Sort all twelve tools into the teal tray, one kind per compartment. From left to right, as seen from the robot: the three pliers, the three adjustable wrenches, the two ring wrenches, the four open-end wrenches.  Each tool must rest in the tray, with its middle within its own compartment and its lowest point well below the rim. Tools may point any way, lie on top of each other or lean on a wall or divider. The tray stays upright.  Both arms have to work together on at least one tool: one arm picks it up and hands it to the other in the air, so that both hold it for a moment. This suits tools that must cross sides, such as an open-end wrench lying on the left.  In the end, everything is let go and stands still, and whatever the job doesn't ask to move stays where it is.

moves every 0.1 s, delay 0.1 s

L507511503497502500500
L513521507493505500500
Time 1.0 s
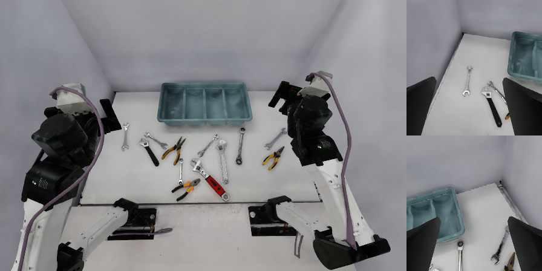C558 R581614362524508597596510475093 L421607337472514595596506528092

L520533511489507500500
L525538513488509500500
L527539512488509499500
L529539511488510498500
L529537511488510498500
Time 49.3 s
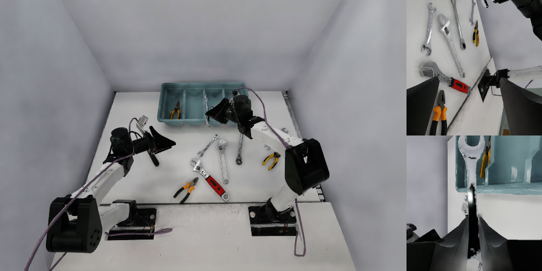C558 R511668384437541566559581506014 L471668342586520547537412469084

R523515517498497481490 L502531486500502519500
R528515520498498480490 L503530484501503521500
R531518521498499478490 L501532484502503522500
R527516518498499481490 L500530486501502520500
R531515522498500479490 L500530484502503522500
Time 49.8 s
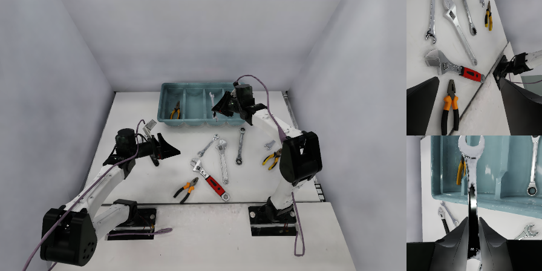C558 R519670395446553565575566509014 L476672334586531541548423457084

R534517522498500477490 L500531483502503523500
R529514519498500480490 L498529486502502521500
R532514521498501479490 L498530485502503522500
R536516521497501478490 L497531484503503524500
R531513518498501481490 L497529487502502522500
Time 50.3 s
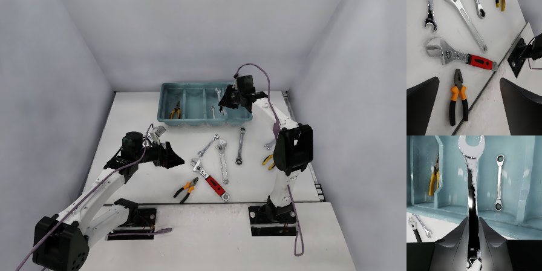C558 R527672405458563565587548510014 L480676327583542535555436447084

R534514521498501479490 L496528485504503523500
R537516520497501477490 L495529486505502525500
R531512519498501480490 L494527488504502523500
R534514520498501479490 L494527487505502524500
R538516520497501477490 L492528488506502525500
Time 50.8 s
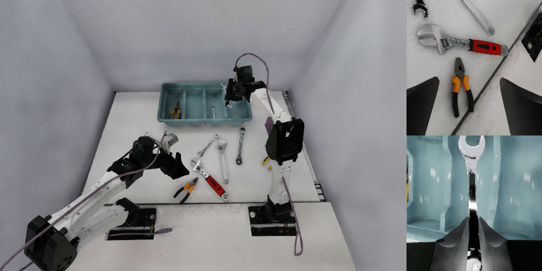C558 R536674415471569567595529511014 L484679320579553531558450436084

R533512518497501480490 L492526489505502523500
R532523516497502481490 L492526489505502524500
R531535510496502483490 L490525491506501524500
R527537509496502484490 L492525490506502524500
R521542507497502489490 L491529491507502525500
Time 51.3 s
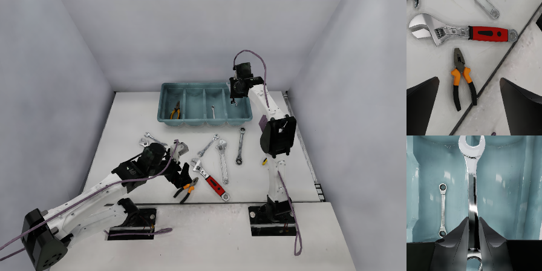C558 R545682423487574566599507512014 L488682311572564527558467426084

R516544505499502492490 L488532494507501526500
R512541504501502496490 L488532495508501525500
R510544503502502497490 L486537499509502526500
R508541504503502499490 L485542503510503526500
R507535506504502499490 L483543506509502524500
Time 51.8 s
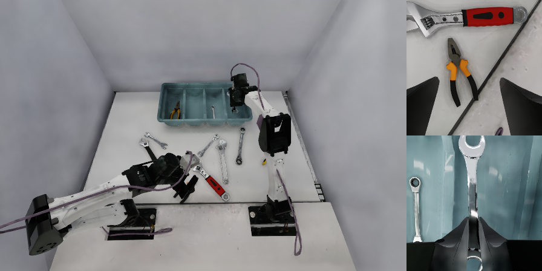C558 R547697423491577563599502512014 L490689306563573527556481419084

R507531505503502499490 L483541508509502521500
R507527505503502499490 L482531509508500516500
R507528503502502499490 L482527508506499514500
R508523500 L481523507504498513500
R508518499 L482522506503498512500
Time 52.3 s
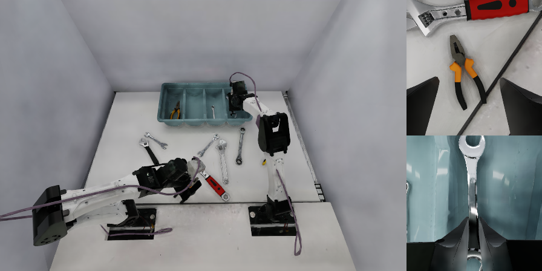C558 R547707425490575566599501513014 L491694306556578529554492416084

R508512499500503499517 L481522505503498512500
R508509499500503499517 L482521504503498511500
R509510497499503499516 L481521504502498512500
R509512495497503499500 L481521503502498512500
R509513493497503499500 L481521503502498512500
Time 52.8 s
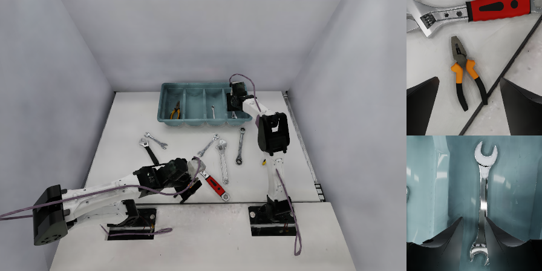C558 R547707426490573568599501513030 L491694307556578529554493416084

R509513493497503499500 L481521503502498512500
R509513493496503499500 L481521503502498512500
R509499491496503498500 L481521503502498512500
R510486489496503498500 L481521503502498512500
R510471487496503498500 L481521503502498511500
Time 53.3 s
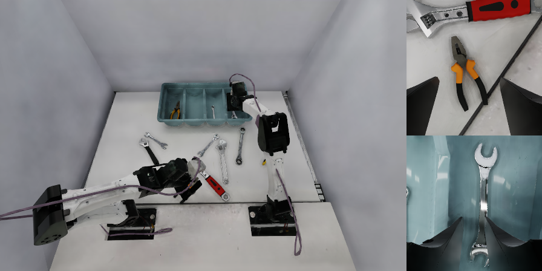C558 R547707426490573567599501513030 L491694306556578529554493416084

R509456488497502499500 L481521503501498511500
R508443488 L481521503501498511500
R508449489 L481522503502498512500
R508446484 L481521504502498512500
R509448479499503499500 L480521504502498512500
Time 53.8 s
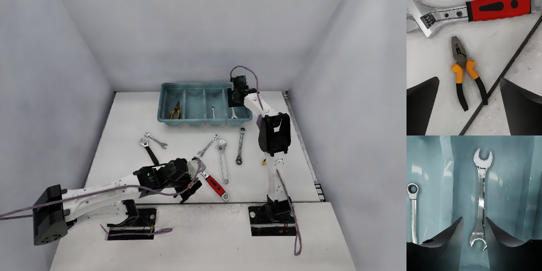C558 R547696425491574567599501513030 L491694306556578529554493416084

R509446476498504499500 L481522503501498511500
R509455479498504499500 L481522503501498511500
R509458470499505500516 L481522504502498512500
R511466459498507500516 L480521504502498512500
R511471451497508500511 L480522504502498512500
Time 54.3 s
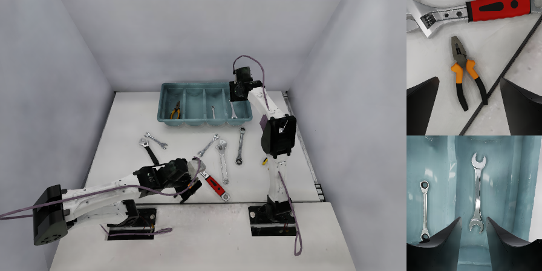C558 R549683421492574567599500512039 L491694306556578529554493416084

R511479446497509500500 L481522504502498512500
R508489445498510500500 L481522504501498512500
R508499444497510500500 L481521504501498511500
R508504448499511501500 L481521503501498511500
R509504451501511501500 L481521504502498511500
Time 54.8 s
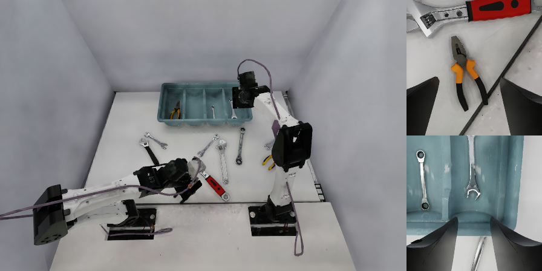C558 R551678401498577564600499505045 L491695306556578529554493416084

R509505453501511501500 L480521504502498511500
R509508455502511501500 L480521504502498511500
R508511456502512501500 L480521504502498512500
R509516456502512501500 L480521504502497512500
R510519457501512501500 L480521504502497511500
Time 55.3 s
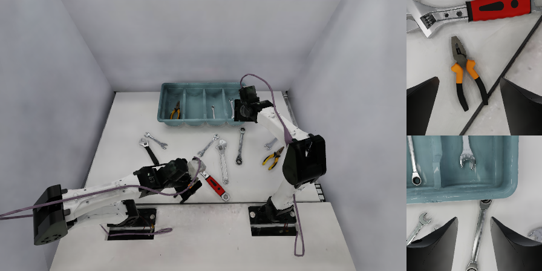C558 R553682385502577564600499498045 L491695306556578529554493416084

R510521458502512501500 L480521504502498511500
R510521459502511501500 L481521503501498511500
R508515471502510501500 L481521503501498511500
R507516479502509501500 L481521504502498511500
R507517486502509501500 L480521504502497511500
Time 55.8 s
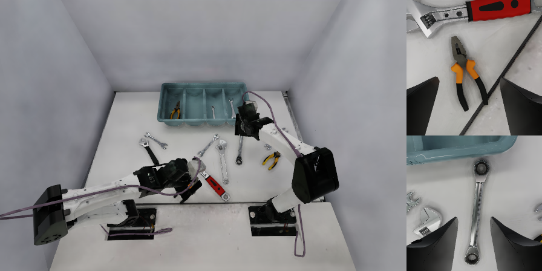C558 R554688372507576564600499490045 L491695306556578529554493416084

R508523483501508500500 L480521504502497511500
R508522482500507500500 L480521504502497511500
R507517485501507500500 L480521504501498511500
R506510489502506500500 L481521503501498511500
R506508491502506500500 L483519503501498510500
